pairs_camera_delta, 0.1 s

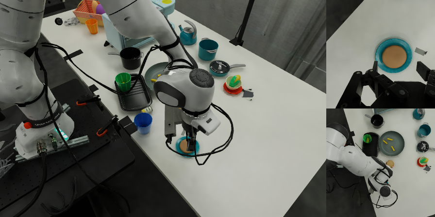R 103 128 829, 0 62 79, 2 -79 62, 82. Camera 791, 0 -62 -78

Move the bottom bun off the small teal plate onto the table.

position x=+3 y=+16 z=+23 rotation rx=-0.2 ry=-0.1 rz=+0.1
